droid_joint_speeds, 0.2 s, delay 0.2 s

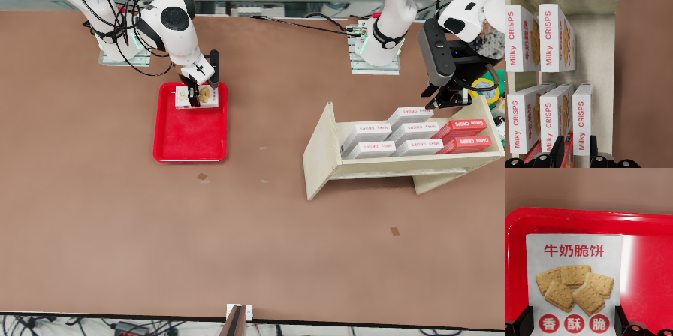R joints 9 1 42 -148 -4 149 -40, 277 -182 101, 1 0 -100, 100 7 1, 75. L joints -10 -9 -3 -103 0 96 73, 501 410 463, 4 -2 -100, -100 -7 -4, 29. Camera 866 21 1045, -32 0 -95, -2 100 1

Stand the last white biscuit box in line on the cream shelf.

[0.00, 0.00, 0.01, -0.01, 0.01, 0.01, 0.00, 0.16, 0.00, 0.00, 0.00, 0.00, 0.00, 0.00, 0.00, 0.68]
